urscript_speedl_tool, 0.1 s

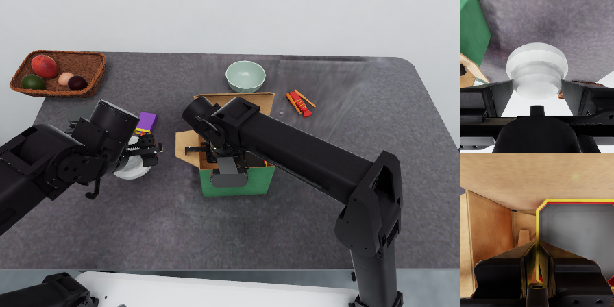R -5 596 367, -3 94 35, 100 0 7, 3. L -208 501 307, -7 81 58, -99 3 -16, 72. Camera 717, 2 85 53, 100 -3 0

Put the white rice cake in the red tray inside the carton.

speedl(in_tool([-0.001, -0.005, 0.013, 0.00, 0.02, 0.01]), a=5) # right
rq_move(255) # right
speedl(in_tool([0.000, 0.000, 0.000, 0.00, 0.00, 0.00]), a=5) # left
rq_move(164) # left
